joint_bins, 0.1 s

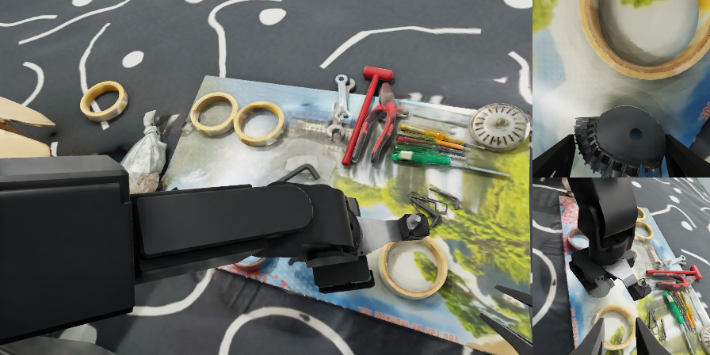R joints -11 52 40 -91 -7 32 -11, 356 -199 236, 39 79 -48, 91 -24 35, 22. L joints 39 6 -82 34 34 -12 -42, 420 -66 43, 16 -16 -97, -91 -41 -8, 65. Camera 271 -80 554, 40 29 -87, 34 -93 -15

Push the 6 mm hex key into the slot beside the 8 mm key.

128 128 128 128 128 128 128 60 128 130 127 124 128 127 130 63
